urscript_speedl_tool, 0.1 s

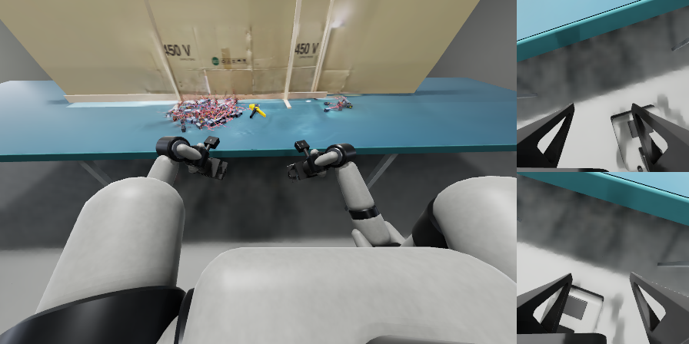R 172 463 448, -19 83 52, 94 -1 35, 89. L -175 438 433, 13 85 51, 96 2 -28, 89. Base. Camera 461, 0 71 70, 100 0 0

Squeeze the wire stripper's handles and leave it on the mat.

speedl(in_tool([0.032, -0.035, -0.038, -0.03, -0.08, 0.03]), a=5) # right
rq_move(2) # right
speedl(in_tool([0.014, 0.020, -0.061, -0.04, -0.06, 0.06]), a=5) # left
rq_move(3) # left
set_base([0.000, 0.000, 0.00])
